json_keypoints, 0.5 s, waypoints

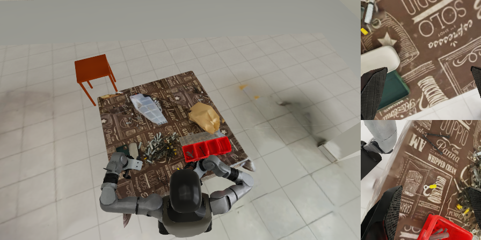R 175 -30 144, -3 63 -77, 68 58 45, 63. L 214 278 128, -3 -16 -99, -98 17 0, 81. Camera -95 29 1126, 53 -3 -85, -6 -100 0
{"right": {"points": [179.3, -106.4, 236.7, 147.2, -54.4, 125.5, 203.4, -6.4, 162.4]}, "left": {"points": [217.4, 297.3, 246.1, 163.9, 286.8, 127.8, 263.3, 269.2, 127.5]}}

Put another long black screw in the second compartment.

{"right": {"points": [203.1, 5.5, 213.5, 170.9, 8.9, 94.3, 185.6, 64.9, 106.6]}, "left": {"points": [217.2, 298.9, 246.7, 163.1, 287.0, 128.6, 263.7, 269.6, 128.4]}}
